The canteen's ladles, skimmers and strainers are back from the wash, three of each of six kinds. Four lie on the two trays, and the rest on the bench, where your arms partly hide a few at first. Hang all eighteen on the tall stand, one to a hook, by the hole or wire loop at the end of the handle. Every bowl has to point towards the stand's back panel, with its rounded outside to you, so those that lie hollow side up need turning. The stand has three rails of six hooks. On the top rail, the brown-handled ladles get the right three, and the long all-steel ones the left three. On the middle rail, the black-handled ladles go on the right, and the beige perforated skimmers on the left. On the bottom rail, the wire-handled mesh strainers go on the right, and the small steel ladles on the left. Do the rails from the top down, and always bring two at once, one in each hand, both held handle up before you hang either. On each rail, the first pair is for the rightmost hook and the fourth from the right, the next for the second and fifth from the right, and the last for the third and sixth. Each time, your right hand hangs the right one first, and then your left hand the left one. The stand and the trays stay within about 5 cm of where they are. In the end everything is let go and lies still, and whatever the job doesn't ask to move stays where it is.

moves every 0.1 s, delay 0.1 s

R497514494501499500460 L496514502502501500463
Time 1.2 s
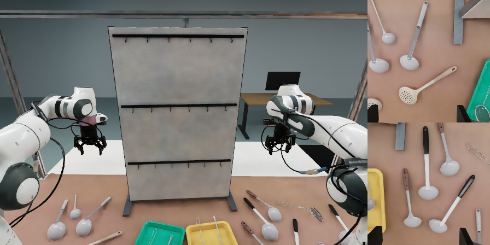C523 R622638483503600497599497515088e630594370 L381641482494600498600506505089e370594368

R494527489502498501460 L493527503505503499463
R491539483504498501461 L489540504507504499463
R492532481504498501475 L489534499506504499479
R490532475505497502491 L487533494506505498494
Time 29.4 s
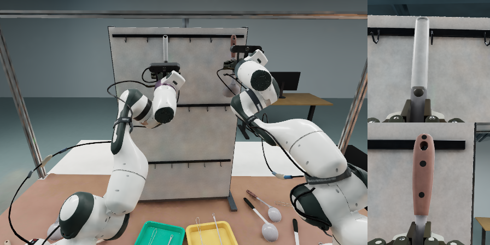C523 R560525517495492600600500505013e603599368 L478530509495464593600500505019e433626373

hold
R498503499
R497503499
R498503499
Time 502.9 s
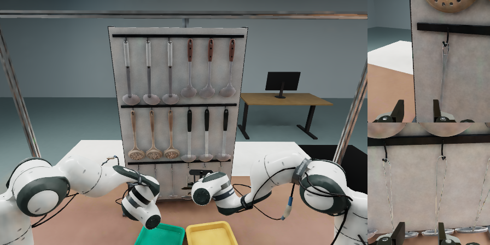C523 R524693495506551586600498494042e608602384 L431698492459524588591501542037e391599378

hold
hold
hold
hold
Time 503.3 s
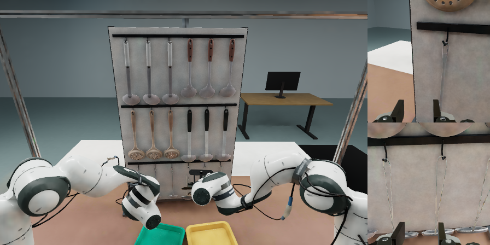C523 R524693495506551586600498494042e608602384 L431699492459524588591501543037e391599378

hold
hold
hold
hold
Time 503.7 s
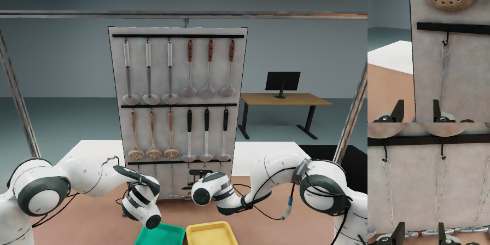C523 R524693495506551586600498494042e608602384 L431699492458524588590501543037e391599378

done
